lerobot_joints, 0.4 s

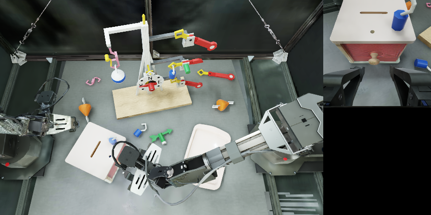R joints 17 20 12 -58 35 86, -63 66 80, 30 64 -71, 91 -42 0, 44. L joints 8 -34 71 30 42 -105, 87 309 38, 35 -19 -92, 1 98 -20, 63. Camera -196 -27 821, 42 -2 -91, -2 -100 1
{"right_j1.pos": 17.2, "right_j2.pos": 20.3, "right_j3.pos": 11.7, "right_j4.pos": -57.9, "right_j5.pos": 34.6, "right_j6.pos": 85.7, "right_grip.pos": 70, "left_j1.pos": 7.9, "left_j2.pos": -33.7, "left_j3.pos": 71.4, "left_j4.pos": 29.7, "left_j5.pos": 41.6, "left_j6.pos": -104.8, "left_grip.pos": 99}

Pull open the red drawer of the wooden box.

{"right_j1.pos": 15.4, "right_j2.pos": 25.3, "right_j3.pos": 7.8, "right_j4.pos": -59.1, "right_j5.pos": 32.8, "right_j6.pos": 86.0, "right_grip.pos": 69, "left_j1.pos": 7.9, "left_j2.pos": -33.7, "left_j3.pos": 71.4, "left_j4.pos": 29.7, "left_j5.pos": 41.6, "left_j6.pos": -104.8, "left_grip.pos": 99}
